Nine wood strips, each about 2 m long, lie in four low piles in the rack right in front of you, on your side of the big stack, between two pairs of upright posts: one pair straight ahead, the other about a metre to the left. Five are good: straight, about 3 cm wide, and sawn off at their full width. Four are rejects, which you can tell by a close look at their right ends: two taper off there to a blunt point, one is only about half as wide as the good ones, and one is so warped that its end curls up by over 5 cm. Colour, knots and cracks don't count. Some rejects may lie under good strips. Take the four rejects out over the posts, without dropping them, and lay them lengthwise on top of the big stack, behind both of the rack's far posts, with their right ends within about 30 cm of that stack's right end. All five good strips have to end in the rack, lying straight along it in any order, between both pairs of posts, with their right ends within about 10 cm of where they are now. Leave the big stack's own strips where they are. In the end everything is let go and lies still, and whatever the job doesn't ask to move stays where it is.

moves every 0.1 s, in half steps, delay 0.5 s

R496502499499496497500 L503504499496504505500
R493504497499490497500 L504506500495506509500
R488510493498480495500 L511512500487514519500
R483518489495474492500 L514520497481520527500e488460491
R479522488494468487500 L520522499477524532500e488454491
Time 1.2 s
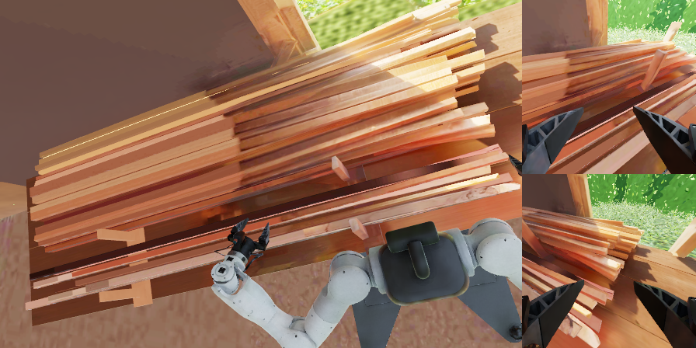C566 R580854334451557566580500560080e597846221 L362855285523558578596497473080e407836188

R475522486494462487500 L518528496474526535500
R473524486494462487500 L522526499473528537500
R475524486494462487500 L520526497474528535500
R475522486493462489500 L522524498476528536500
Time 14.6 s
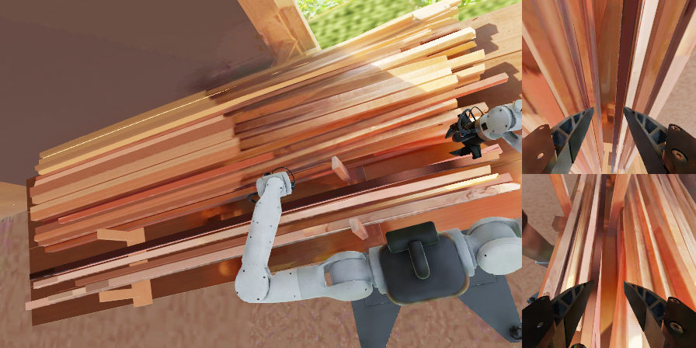C566 R531861344445584497477489597048e615805284 L370864310464593503521512403047e381798231

R514568428493502502500e494492412 L518552428492498499500
R511560448492502499500 L511540459
R504542472494502500500 L506528477
R502520490 L503514491
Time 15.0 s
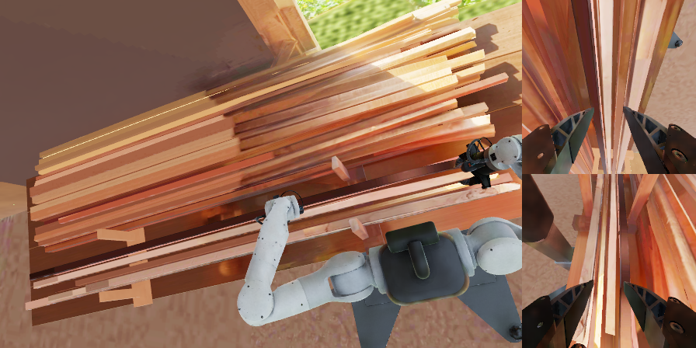C566 R536870320446584492477495597048e618826264 L376873289466594499520506402047e388784218

R501506496e503488499 L504506495
Re503488499
hold
hold
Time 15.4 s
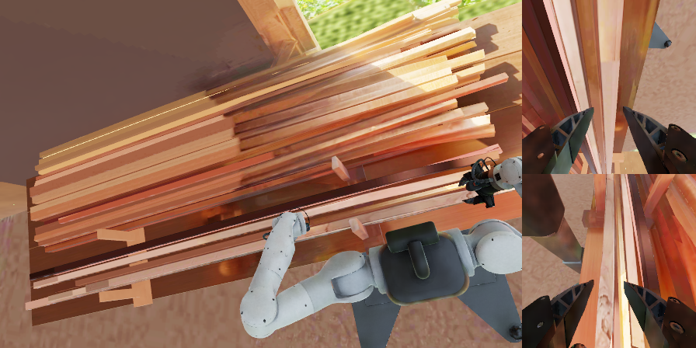C566 R539881306445583489478499597048e616829247 L379882273466594493522500402047e392778213

hold
hold
hold
R500510500 L500512500
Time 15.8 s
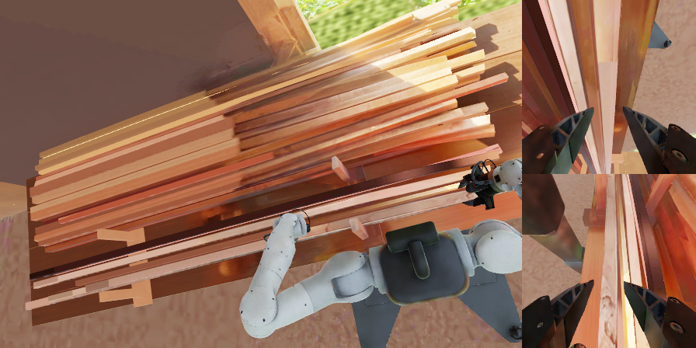C566 R539884304445583488478500598048e616828246 L379884272466594492522500402047e392778213

R500520500 L500522500
R501536496 L500536500
R501548498 L500548500501502498500
R501548496e505486510 L501548498
R501542496 L500542496
R501534492 L499534497
R500528494 L501528496
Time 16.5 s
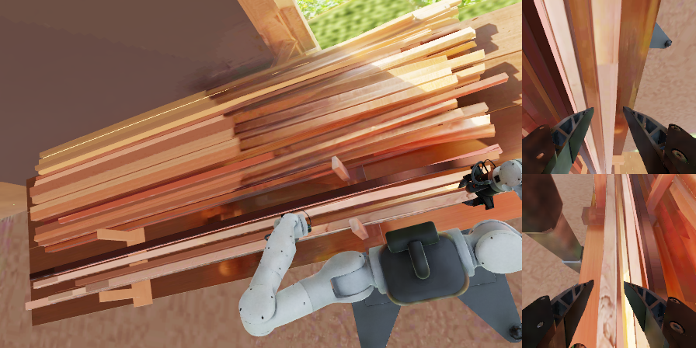C566 R539886305445583489478499598048e616827247 L379887272466594493521500402047e391780214

R501516496 L501514498
R501506498 L499504497
hold
hold
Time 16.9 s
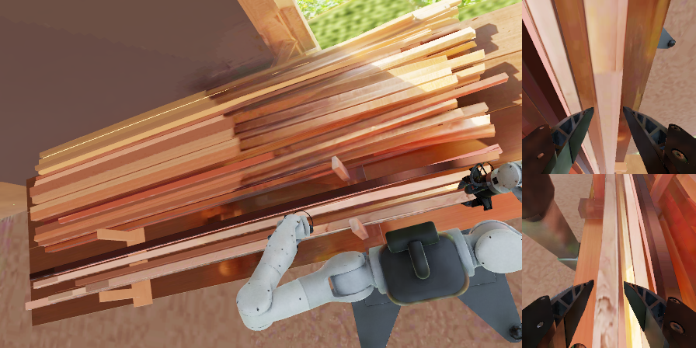C566 R539895305445583489478499598048e617825248 L379896272467594493520500402047e387785217

hold
hold
hold
hold
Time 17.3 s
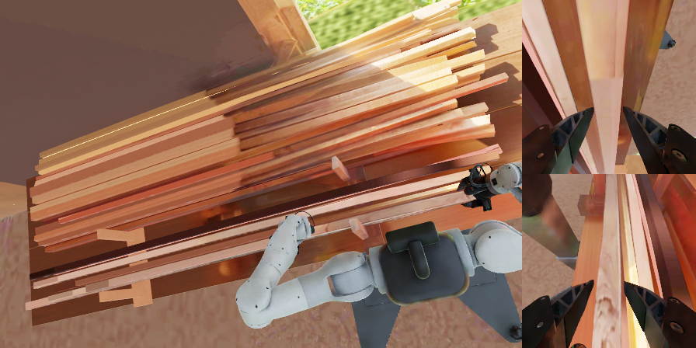C566 R539898305445583488478500598048e617825249 L379898272467594493520500402047e386787218

R501500498500502500460 L500500500500498500460
R500500500500502500460 L500500500500498500460
R501500498500500500467 L502500501500500500468
R501500498498500499470 L502500501500500500470
R501500498498500499470 L500500500500500500470
R501500498500500500470 L500500500500500500470
R501490498 L502490501
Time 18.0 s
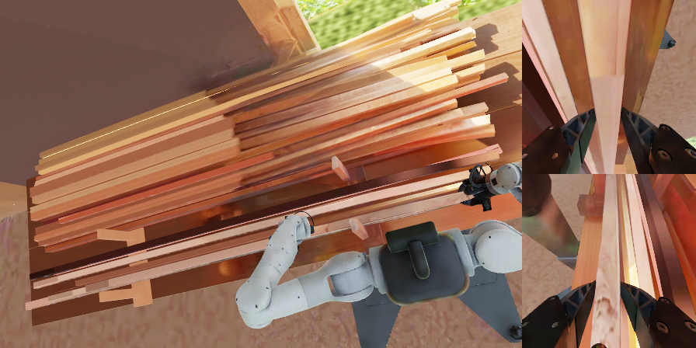C566 R539898305445583488478499598032e617825249 L379898272467594493521500402032e386787218

R501480498 L502480501
R499474497 L500472500
R497472497 L498468499
R497472497 L496466499
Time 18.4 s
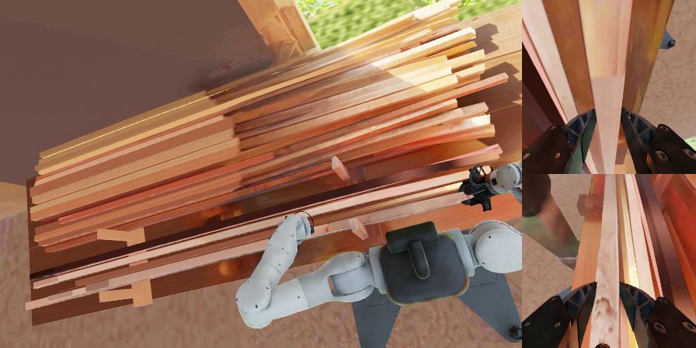C566 R539898305445583488479500598031e617825249 L379898272467594493521500402031e386787218

R495472496 L496466499
R496478494 L497474497
R496478494 L497474497
R496476494 L498472495
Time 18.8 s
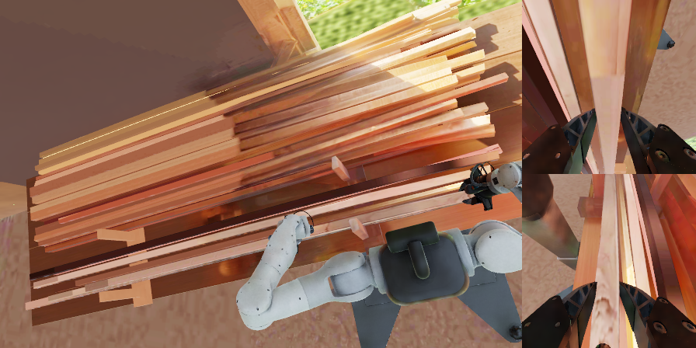C566 R540894305446583489479499598031e617825248 L380895272467594493521500402031e388785217

R496484494 L498480495
R500500500500500500490 L500500500500500500490
R500500500 L500500500
hold
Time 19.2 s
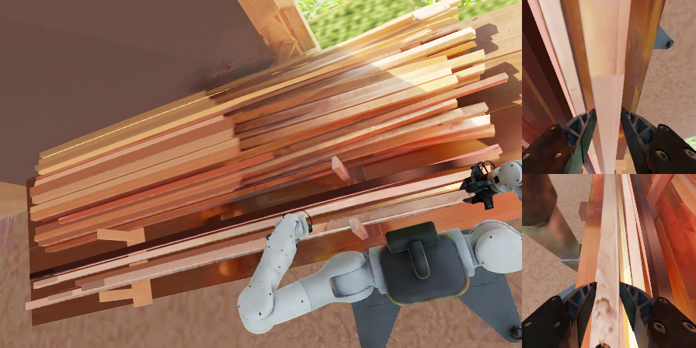C566 R540890306446583489479499598031e617826247 L379890273467594494520501402031e389782215

L498496499
L498496499
L498496499
R497490503502500501490 L496488505
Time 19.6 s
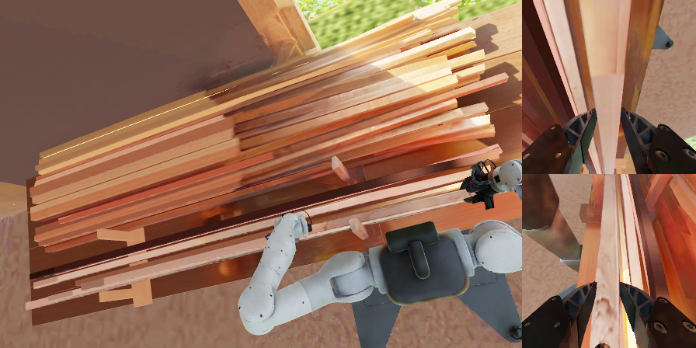C566 R540887306446584489480499598031e617826246 L380888273467594494520501402031e390781214

R497482509 L497480509504500501490
R493464525509498503490 L493460525509500503490
R491448537514500503490 L490442539514500503490
R487424553519500505490e506490524 L485416556519500505490
R483408562524498505490e508484535 L482400566523500506490
R483402568526500505490 L481388574525500507490
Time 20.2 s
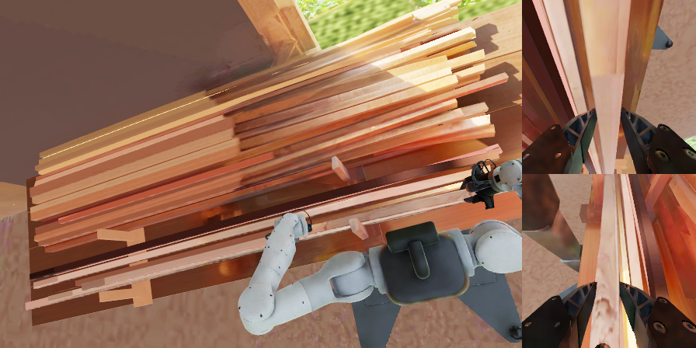C566 R540886306446584489480500598031e617826247 L380888273468594494520501402031e391780214

R482394572526498505490 L482380578527500508490
R479394584526498505490 L477384590527500508490e501494503
R476400593526498505490 L475392597527500508490e490498522
R472426609522498504490 L471418613521502508490
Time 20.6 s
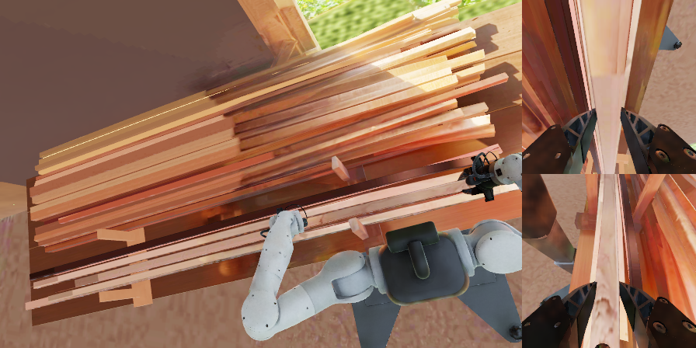C566 R538873313443582497480490597031e617826251 L378875280466594502521510403031e394778210

R472448622517498500490 L469442623517502506490
R469474629511500498490 L469472629512500502490
R468490633509500499490 L468486633507500503490
R468502633507500498490 L468498631506500502490e499472623
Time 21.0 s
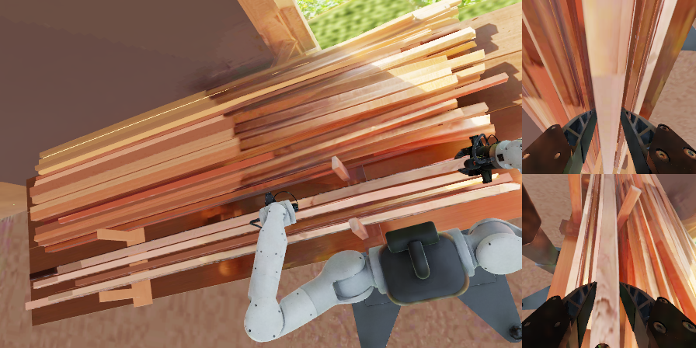C566 R534853329440579510480474594031e618821262 L374853296462591517521526406031e395777209

R468504633 L468500631
R468506633505500498490 L467498629503500503490
R467506635507500498490 L468496633505500504490
R467508635 L466498630506500502490
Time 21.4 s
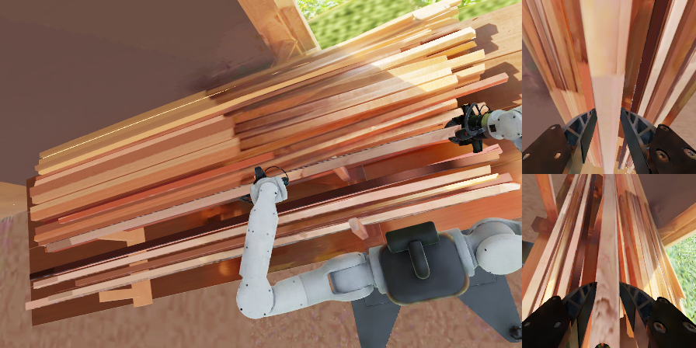C566 R528843353438576518481463591031e615808281 L368843321459588526520536409031e388780226

R466508637505500498490 L466496632507500503490
R464516632 L465506628507498505490
R464528625504500500490 L465514623507498505490
R468556597 L469540595
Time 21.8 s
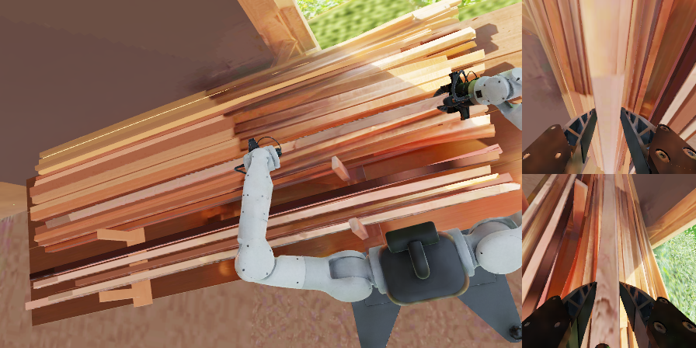C566 R523842377437575520481461590031e606798298 L363843344459587528520538410031e390775248

R472580571 L472560571
R479598539e435540531 L479582539
R483604522e460538517 L483586522
R490586509 L490572509
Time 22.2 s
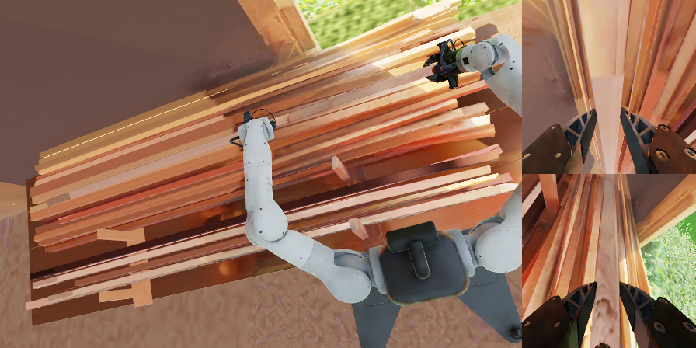C566 R517842404437574522481458588031e587794317 L357844370459586531519541411031e398777273

R493568506 L492552510
R496546505 L495528509
R499532502 L498518506
R499514502e500496500 L498504506
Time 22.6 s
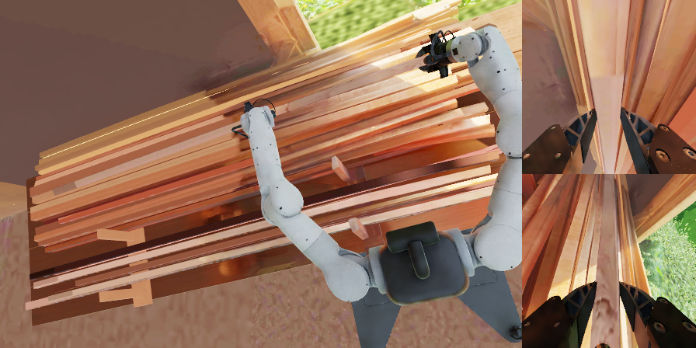C566 R512855420436574523481456588031e569801327 L353857385458585532519543412031e406792290

R499504502e500490500 L498498506
R499494504 L498494506
R499496504 L497494503
R499498504 L499494504
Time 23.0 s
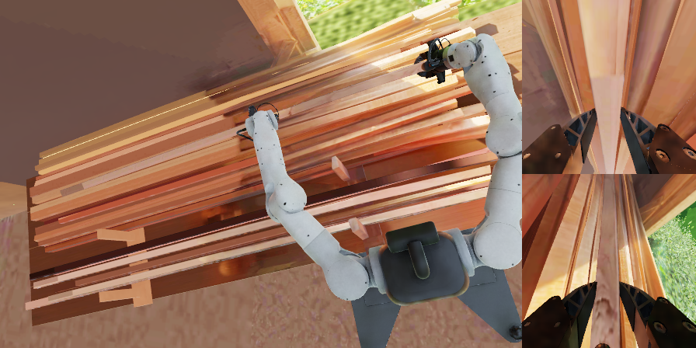C566 R511870421437574522481457588031e564808329 L352870386458585531519542412031e406799293

R499498504 L498494506
L499494504
L499496504
L499496502
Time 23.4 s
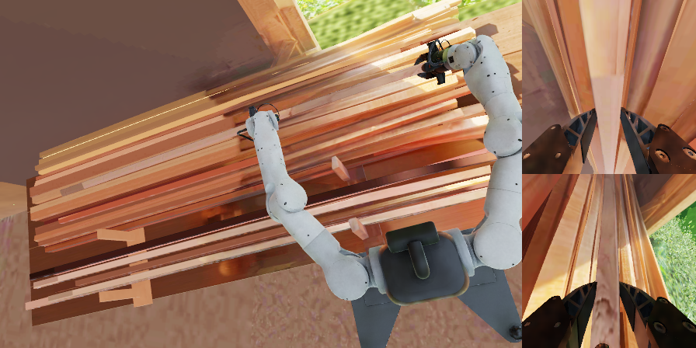C566 R511871421437574522481457588031e563808329 L352871386458585531520542412031e406800293

L499496502
hold
hold
hold
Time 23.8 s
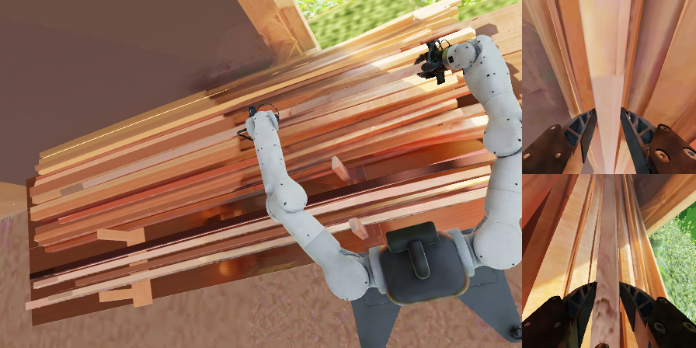C566 R511871421437574523481457588031e563808329 L351871387458585532520543412031e406800293

R500500500502500501518 L499498502502500501518
R500500500502500501518 L499498502502500501518
R501500498500500500515 L501500498500500500515
R504500500 L501512492
R504500501 L498512493
L498508495
L500506496
R501486496 L500492494
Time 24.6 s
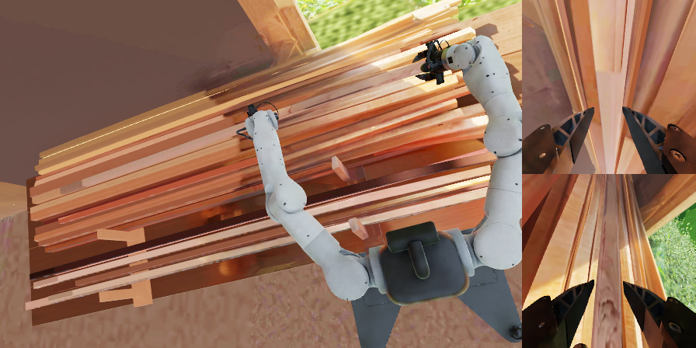C566 R510871421437574523480456588046e563808329 L351869388457584534519545413046e406799293

R503472493 L501480492
R506436483 L503446486
R508410473 L506426477
R518406445496502499500 L515426448496502499500
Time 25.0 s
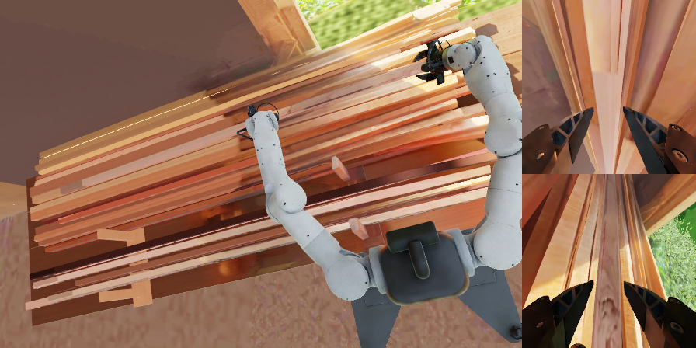C566 R511871421437574523481456588048e564807329 L351870387457584533519544412048e406799293

R529422417492500499500e582428447 L524440417491502497500
R535452395487500500500 L531464394487500495500
R538472386486502497500 L535484383484500496500
R536484379485500499500 L538496375482502496500
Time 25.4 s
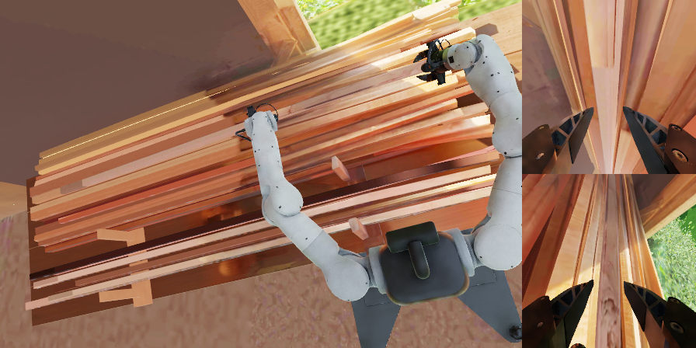C566 R511864417437575522480457588048e569802326 L352864384457584532519543412048e403794289

R539488378485500501500 L537496377484502496500
R536498379485500499500 L536504379484502496500
R534504380485500499500 L536512379484502496500
R530516379487500500500 L532528380487502495500e470518408
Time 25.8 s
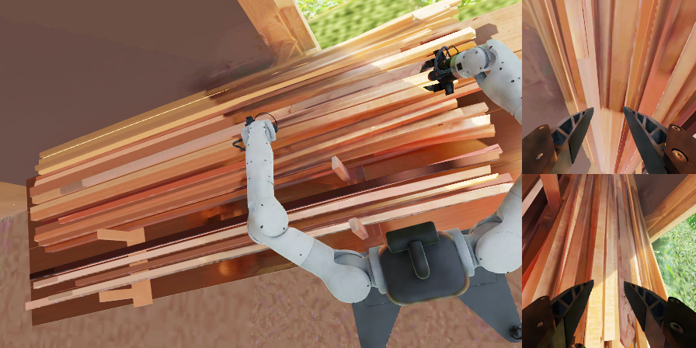C566 R516853399440578516480466592048e585790316 L357855365459588525521535409048e396781273

R529526381487500500500e565564424 L531540383489500496500e471530410
R525534381487500501500 L532552386487500495500
R524542385488502504500 L530554390489502496500
R524546385487502501500 L528558389489500496500
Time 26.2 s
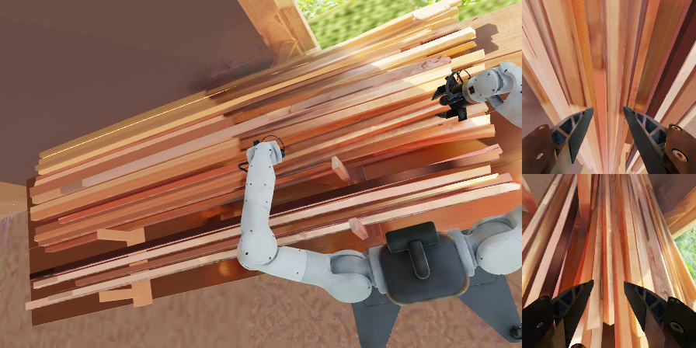C566 R523854373442581506479478595048e601791302 L364857339461591513521522405048e390776255

R522544384487502501500 L530558390489500496500
R518552387489500502500 L526558395489500496500e514482450
R517560391488502504500 L523560398490500498500e520468463
R512576421490502503500 L514554422492500499500
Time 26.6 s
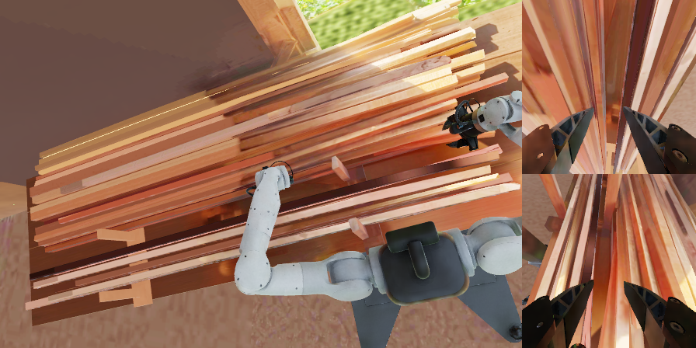C566 R530862348445583498478488597048e613803287 L369866314463593503521512403048e386781237

R507588452495502502500 L512548451
R504570472 L504530478
R500546483e502486494 L502518490
R502522494e504484501 L501508498
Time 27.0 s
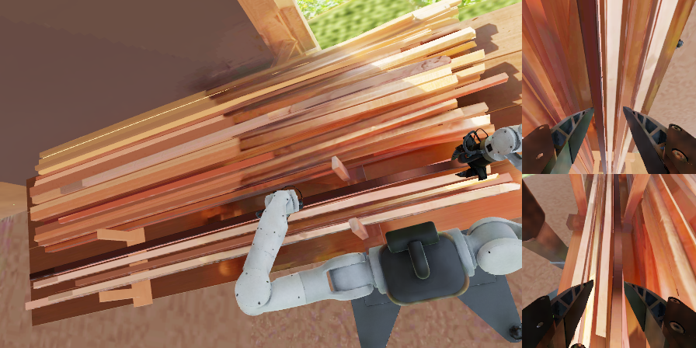C566 R535873324446584490477497597048e618820270 L375879291466594496521503402048e386783225

R503508491 L501504498
R501500498
hold
hold
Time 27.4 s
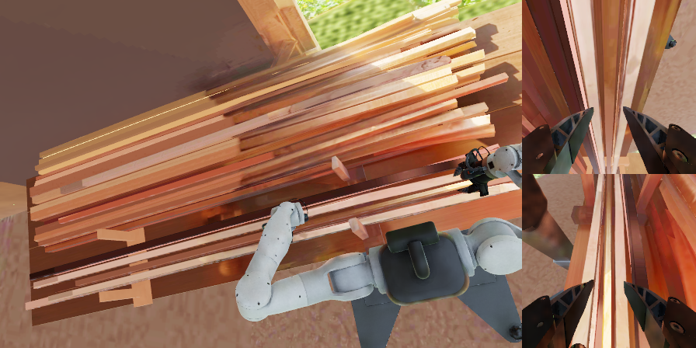C566 R536886316445583489478499598048e617828260 L376887282467594493521500402048e387781223

R501512498498500499482 L500512500500500500485
R501522498498500499482 L502522501500500500485
R501538496498500499490 L501538498498500499492
R503548499 L501548498
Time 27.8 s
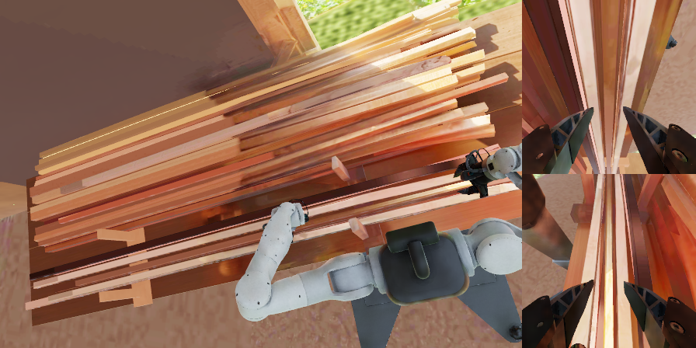C566 R536889315445583488478499598048e618826260 L377888282467594493521500402048e387782223

R503548497 L501546498
R503544499 L500542500
R501536498 L499534502
R501528498 L500528500
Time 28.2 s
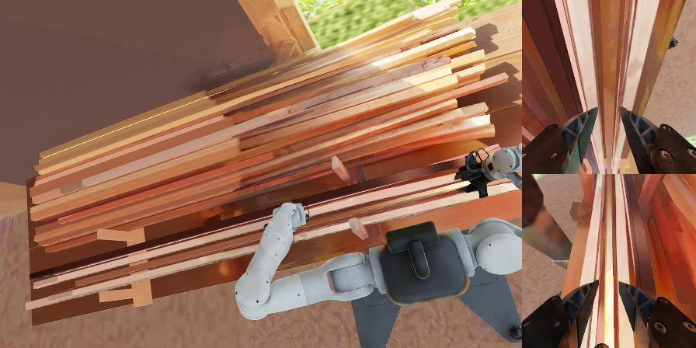C566 R536892315445583488479500598031e618825261 L377891282466594493521500402034e386784224

R500514500 L499514502
hold
hold
hold
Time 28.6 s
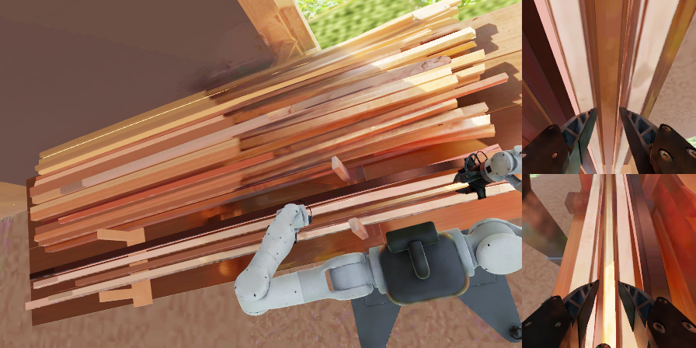C566 R537900315445583488479500598030e618823264 L377900282466594493521500402034e383791226

hold
hold
hold
R500500500500500500470 L498500499500500500467
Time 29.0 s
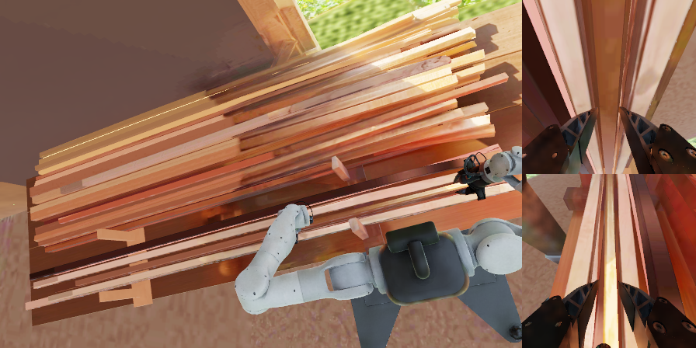C566 R537904315446583488479501598030e618822266 L377903282467594493521500402034e382794227

R500500500500500500470 L500500500500500500467
R501500498500500500484 L500500500500500500480
R501500498500500500484 L500500500500500500480
R501500498500500500484 L500500500500500500480
R501490498 L500488500
R500480500 L499478502
R499474504 L499470504
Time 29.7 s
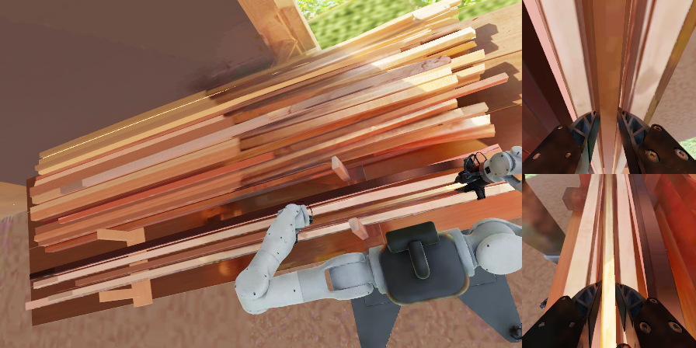C566 R537904315445583488479500598016e618822266 L377903282467594492521500402021e382794227

R499474504 L498466506
R499474504 L498466506
R499472504 L498466506
R499480504 L498472506
R499480504 L498474506
R499478504 L499472504
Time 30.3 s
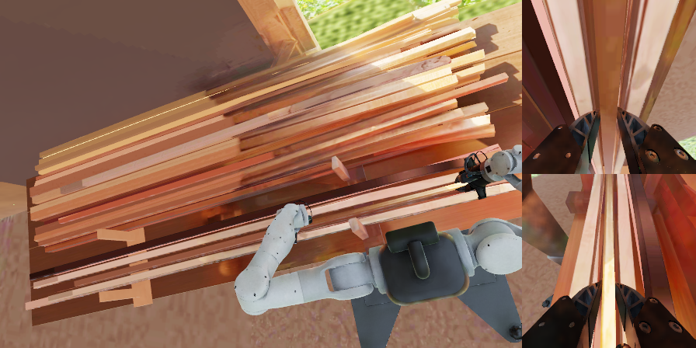C566 R537900315446583487478501598017e618823264 L377900281467594492521499402021e383791226

R499486504 L498480506
R499494504 L499490504
L499494504
L499494504
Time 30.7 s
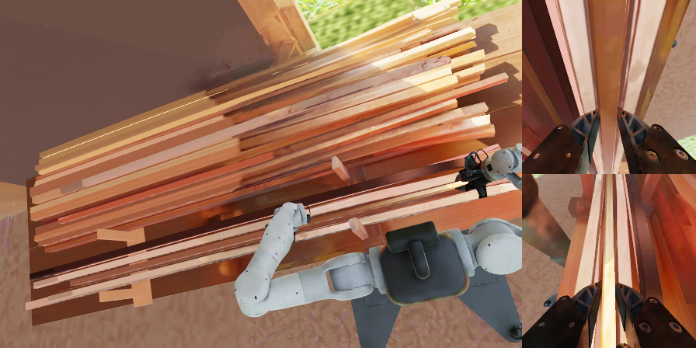C566 R537896315446583487478500598017e618824262 L377895282467594492521499402021e384787225

L499494504
L499494504
L499496502
hold
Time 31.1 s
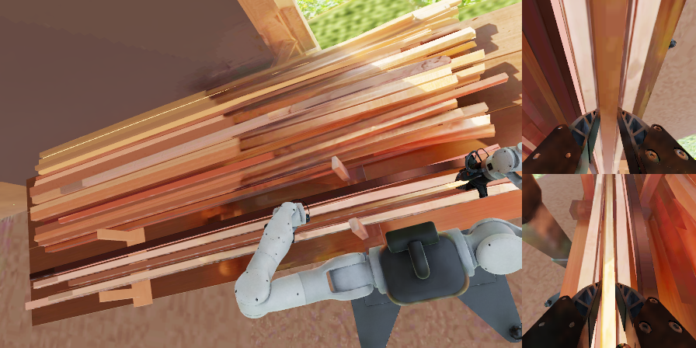C566 R537893315446583487478500598017e618825262 L377892282467594492521499402021e385785225

hold
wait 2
R499492504 L499490504502500501490
R499482508504500501490 L499482508504500501490
R496460516509500503490 L496460516509500503490
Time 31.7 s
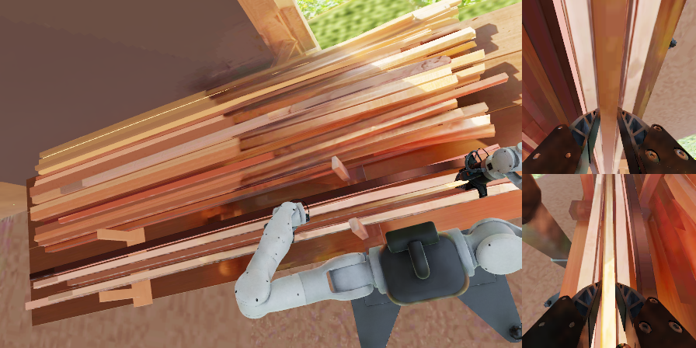C566 R537893316445583488478500598017e618825262 L377891282467594492521499402021e386784224

R494442521512500502490 L494442523511500504490
R491418531518500504490 L490416533518500504490
R490400539521498506490 L491398541521500506490
R490386545523498506490 L488382549525500507490
R488378549526498505490 L487376553528500506490
R483384562524498505490 L484380567525500507490
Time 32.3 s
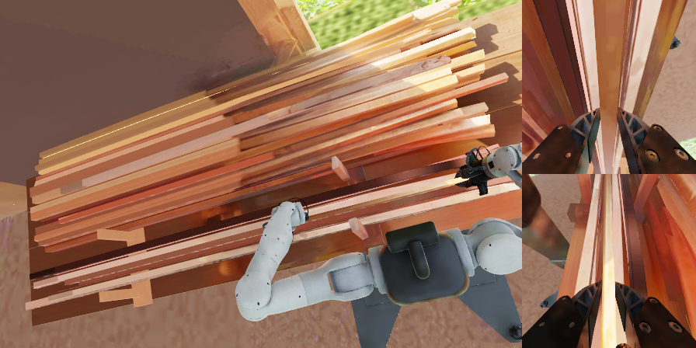C566 R536887318445583492479496598017e618826261 L377886284466594496521504402021e388781222

R481394574522498504490 L480388578523500506490e505492504
R479422597517498500490 L477420602516502504490e479500550
R475448614509498499490 L474448616507502503490
R473478624501498496490 L473482624500500500490
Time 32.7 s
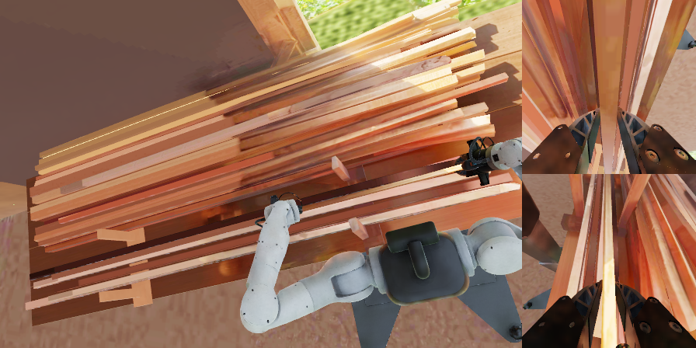C566 R535866327441581504480481596017e618826262 L375865292463592510521518404021e393774215

R472498626498498493490 L472498626
R472510626495498492490 L473510624494500498490
R470512626494498493490e419436609 L471508624494500500490
R470516627494498493490e408462609 L468506627496500500490
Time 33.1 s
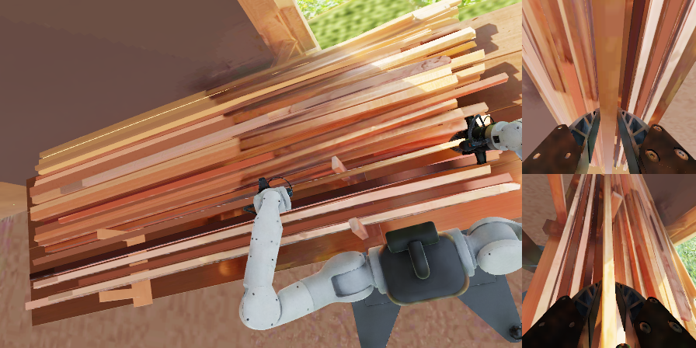C566 R531848341438577514481469593017e618818273 L372846307460589521520531407021e394773216

R469522625491500495490 L468506627496498500490
R467528622493500495490 L467512624496498500490
R465530622493498495490 L465516622496498500490e547562639
R469552600494498493490 L469540595e542578618
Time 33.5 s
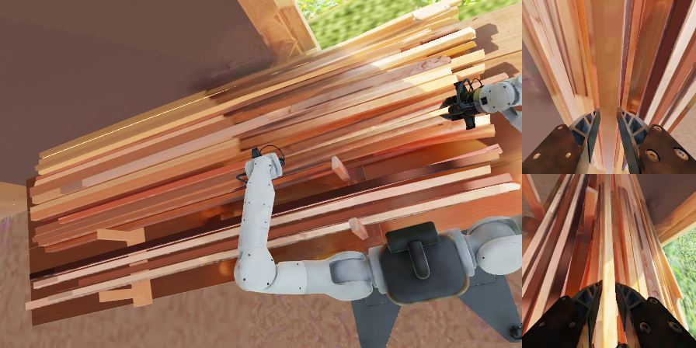C566 R525843371438577514481468593017e607795295 L366843336461590521520530407021e392771245

R471574577496500494490 L472562575
R480596542 L478582541
R487606519 L484588520
R492590504 L490576505
